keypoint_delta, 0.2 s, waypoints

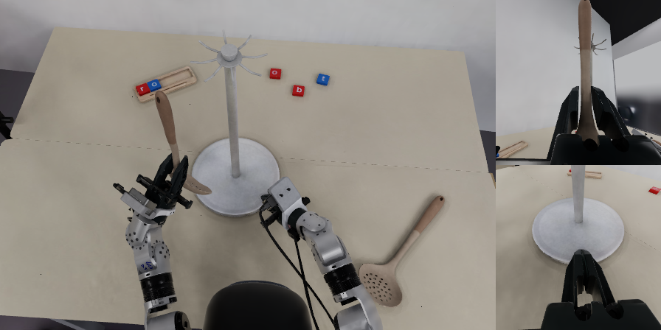R 45 843 388, -59 48 65, 74 0 67, 0. L -117 637 371, 43 -69 59, 80 -2 -60, 18. Camera 880, 1 87 49, 100 -1 0

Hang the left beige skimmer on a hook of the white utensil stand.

R500500500500500500500500500 L502499500485501510513500489
